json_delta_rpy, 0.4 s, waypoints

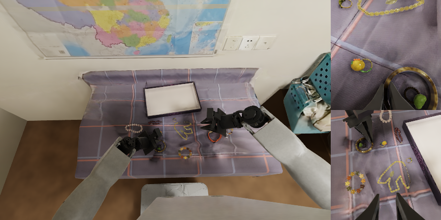R 404 -109 176, 13 70 -70, 98 -18 0, 21. L 382 103 14, 28 -61 -74, -91 -42 0, 7. Base. Head 0 65. Camera 161 63 859, 43 -1 -90, -3 -100 0

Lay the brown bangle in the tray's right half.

{"right": {"position": {"x": -34.7, "y": 73.4, "z": -18.4}, "rotation": {"roll": -2.0, "pitch": 1.0, "yaw": 7.6}, "grip": 0.29}, "left": {"position": {"x": 5.9, "y": -26.5, "z": 57.9}, "rotation": {"roll": -0.4, "pitch": 0.9, "yaw": -6.8}, "grip": 0.01}}
